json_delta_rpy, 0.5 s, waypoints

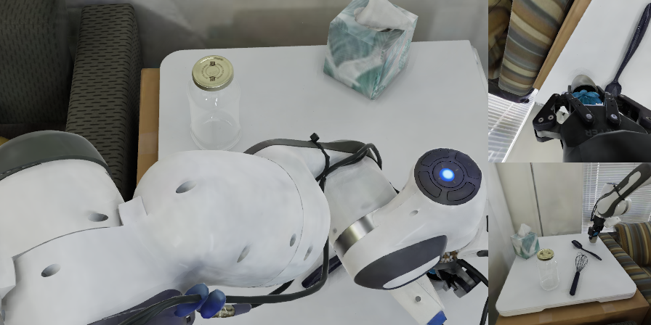R 771 -132 59, 25 1 -97, 0 100 1, 61. Camera 272 -341 1002, 34 46 -82, 81 -59 0

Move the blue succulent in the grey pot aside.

{"arm": {"position": {"x": 15.2, "y": -2.2, "z": -15.5}, "rotation": {"roll": -0.7, "pitch": -0.4, "yaw": 0.2}, "grip": 0.24}}
